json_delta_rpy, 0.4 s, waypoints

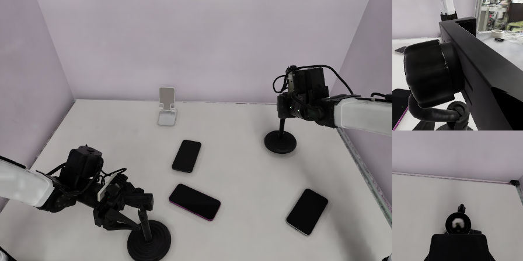R 491 -271 205, 85 -3 -53, 2 -99 10, 35. L 142 133 131, -34 -93 -15, -94 33 6, 51. Camera -170 4 676, 75 1 -67, 2 -100 1

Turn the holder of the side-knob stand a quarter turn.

{"right": {"position": {"x": 0.3, "y": 0.0, "z": -11.4}, "rotation": {"roll": -0.2, "pitch": 0.6, "yaw": -0.3}, "grip": 0.14}, "left": {"position": {"x": 2.2, "y": -3.2, "z": 4.9}, "rotation": {"roll": -0.9, "pitch": -2.0, "yaw": -0.5}, "grip": 0.55}}
